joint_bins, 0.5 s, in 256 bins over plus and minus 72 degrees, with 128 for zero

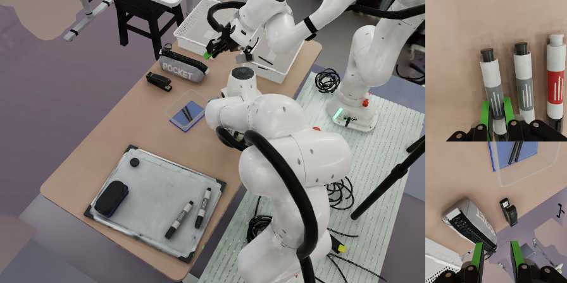R joints 26 -12 2 -141 -5 165 -121, 526 -137 204, 53 25 -81, 28 85 45, 36. L joints -36 3 -13 -136 2 139 -59, 326 28 26, 0 0 -100, 19 -98 0, 19. Camera 50 710 1151, 26 -46 -85, -87 -49 0

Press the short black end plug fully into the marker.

128 128 128 128 128 128 128 106 128 130 128 128 129 128 128 98
